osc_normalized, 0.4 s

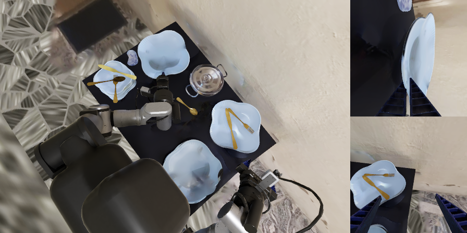R 433 -217 218, 80 14 -59, 14 -99 -4, 103. L 418 402 81, 48 76 -43, 24 36 90, 7. Camera 164 -13 1098, 15 19 -97, 78 -62 0

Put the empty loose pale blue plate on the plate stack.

[0.000, 0.000, 0.000, 0.000, 0.000, 0.000, -1.00, -0.183, -0.239, 0.201, 0.010, -0.002, -0.286, 1.00]
